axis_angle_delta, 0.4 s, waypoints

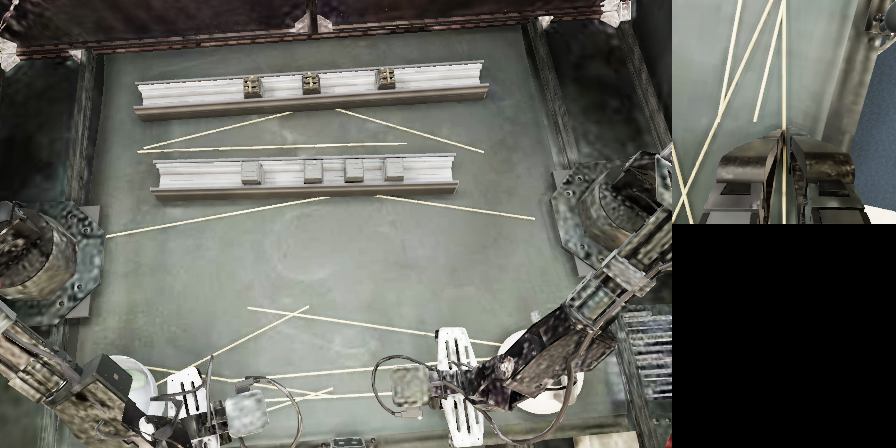R -244 -121 14, 1 39 -92, -100 2 0, 1. L -264 171 12, 7 -29 -95, -97 -23 0, 2. Camera -283 11 831, 36 -2 -93, -8 -100 0

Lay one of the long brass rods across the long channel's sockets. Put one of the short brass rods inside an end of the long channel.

right position: 1.2 0.9 3.7; rotation: -0.85 -0.23 -0.47 0.5; gripper: 0.0
left position: 2.9 0.6 4.8; rotation: 0.22 0.14 -0.97 0.6; gripper: 0.0
